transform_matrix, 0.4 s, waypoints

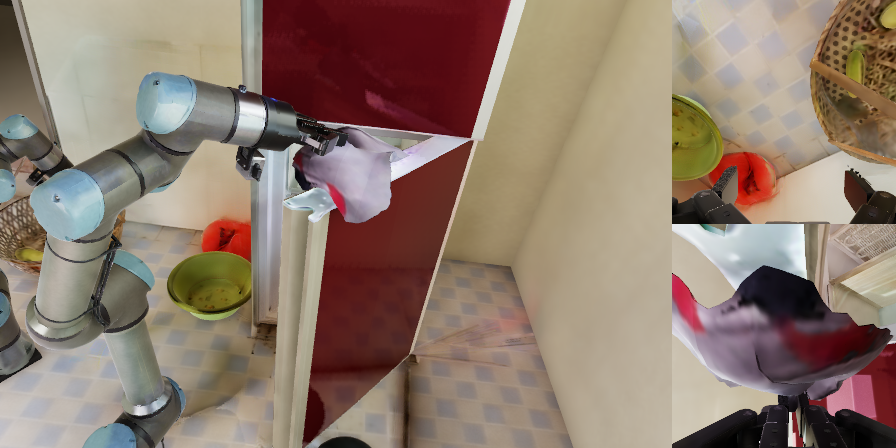R 419 -536 948, 90 -27 -34, 28 96 0, 9. L 373 372 412, 44 2 -90, -2 100 1, 87. Camera -175 -951 1297, 67 45 -59, 61 -78 11
right matrix: -0.323 0.284 0.903 0.419 0.099 0.959 -0.266 -0.536 -0.941 0.003 -0.338 0.948; gripper: 0.009
left matrix: -0.899 -0.021 0.438 0.373 -0.016 1.000 0.016 0.372 -0.439 0.007 -0.899 0.412; gripper: 0.087

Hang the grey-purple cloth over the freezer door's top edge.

right matrix: -0.324 0.284 0.902 0.419 0.101 0.959 -0.266 -0.537 -0.941 0.005 -0.339 0.944; gripper: 0.000
